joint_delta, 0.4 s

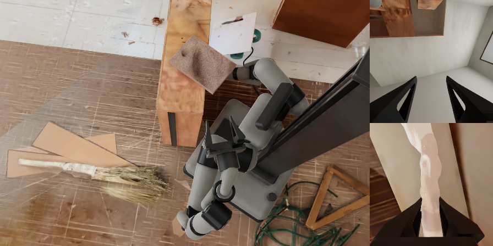R joints -9 27 -32 -71 -41 -7 -50, 409 -127 53, 6 39 -92, 97 19 14, 33. L joints -2 75 115 -118 27 -73 -52, 109 173 913, 69 -72 6, 72 69 1, 64. Camera 42 448 1743, 17 -25 -95, -83 -55 0

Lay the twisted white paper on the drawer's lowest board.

R511483521513478489498467 L470476476485510495480501
